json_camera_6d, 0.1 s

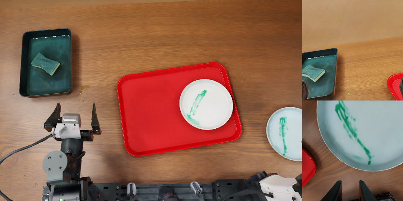R 471 130 759, -29 6 95, 71 68 18, 20. L -214 23 731, 0 -92 38, 100 3 7, 97. Camera 888, -1 -30 -95
{"right": {"position": [0.471, 0.130, 0.759], "rotation": [0.638, -0.732, 0.240, 0.712, 0.679, 0.180], "gripper": 0.020}, "left": {"position": [-0.214, 0.023, 0.731], "rotation": [0.076, -0.383, -0.921, 0.997, 0.025, 0.072], "gripper": 0.097}}

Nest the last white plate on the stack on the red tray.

{"right": {"position": [0.513, 0.138, 0.752], "rotation": [0.572, -0.787, 0.231, 0.760, 0.614, 0.211], "gripper": 0.021}, "left": {"position": [-0.214, 0.023, 0.731], "rotation": [0.077, -0.382, -0.921, 0.997, 0.025, 0.072], "gripper": 0.097}}
